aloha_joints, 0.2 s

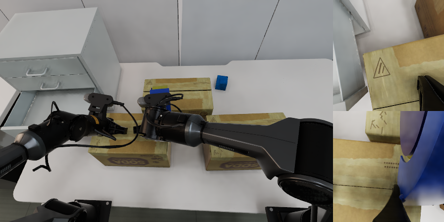R joints 64 116 -88 -27 59 73, 252 66 179, 40 2 -92, 8 -100 1, 58. L joints -20 76 -33 4 25 -4, 270 241 168, 45 -9 -89, -21 -98 -1, 0. Camera -11 9 705, 53 8 -84, 3 -100 -8
[-0.341, 1.332, -0.569, 0.064, 0.442, -0.066, 0.00, 1.116, 2.033, -1.541, -0.467, 1.030, 1.281, 0.58]

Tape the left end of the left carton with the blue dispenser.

[-0.341, 1.337, -0.570, 0.065, 0.458, -0.060, 0.00, 1.051, 2.070, -1.599, -0.434, 1.003, 1.194, 0.18]
